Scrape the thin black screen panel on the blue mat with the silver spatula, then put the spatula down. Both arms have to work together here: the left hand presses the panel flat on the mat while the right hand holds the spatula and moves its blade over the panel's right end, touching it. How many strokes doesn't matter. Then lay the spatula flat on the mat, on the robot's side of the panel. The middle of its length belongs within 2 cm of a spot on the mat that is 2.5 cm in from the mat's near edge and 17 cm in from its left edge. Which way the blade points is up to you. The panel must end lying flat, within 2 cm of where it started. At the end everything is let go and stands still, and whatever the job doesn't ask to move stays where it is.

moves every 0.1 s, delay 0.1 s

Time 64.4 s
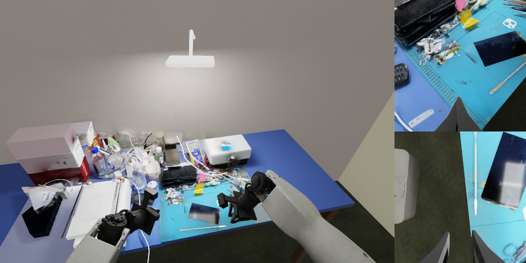C535 R528676349459591496492501600023e602638256 L460671354542565564584500446000e411646215 E500536

hold
hold
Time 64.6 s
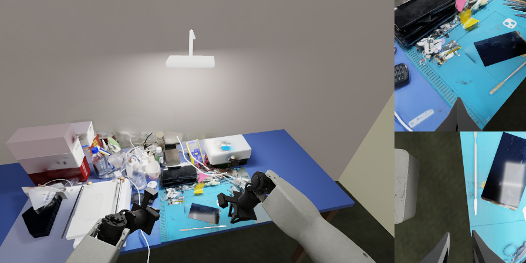C535 R528676349459591496492501600023e602638256 L460671354542565564584500446000e411646215 E500536

hold
hold
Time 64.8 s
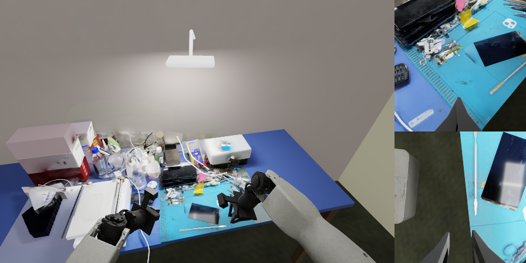C535 R528676349459591496492501600023e602638256 L460671354542565564584500446000e411646215 E500536

hold
hold
